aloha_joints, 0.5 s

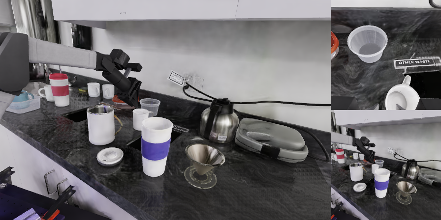R joints -1 121 113 -33 8 1, 562 -30 106, 75 -15 -65, -13 -99 8, 30. Camera 20 -492 348, 83 45 -34, 50 -86 8
[-0.014, 2.111, 1.976, -0.572, 0.136, 0.015, 0.41]

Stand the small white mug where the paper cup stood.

[-0.024, 2.144, 1.942, -0.497, 0.119, 0.007, 0.42]
